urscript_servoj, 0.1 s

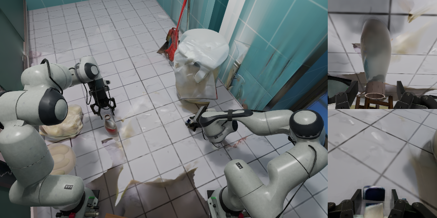R joints 117 -64 -117 -151 19 207 -106, 496 -231 26, 46 56 -69, 83 -55 10, 55. L joints 1 23 -4 -107 -16 92 -23, 445 284 163, -60 -27 -75, 43 -90 -2, 68. Camera -122 -31 1108, 55 -2 -83, 0 -100 2
servoj([2.0376, -1.1195, -2.0491, -2.6329, 0.3307, 3.6073, -1.8450]) # right
rq_move(96) # right
servoj([0.0137, 0.4063, -0.0729, -1.8762, -0.2846, 1.6101, -0.4026]) # left
rq_move(58) # left

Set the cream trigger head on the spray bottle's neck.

servoj([2.0516, -1.1627, -2.0607, -2.6214, 0.3107, 3.6251, -1.8334]) # right
rq_move(97) # right
servoj([0.0120, 0.3606, -0.0738, -1.9346, -0.2851, 1.6456, -0.3846]) # left
rq_move(59) # left
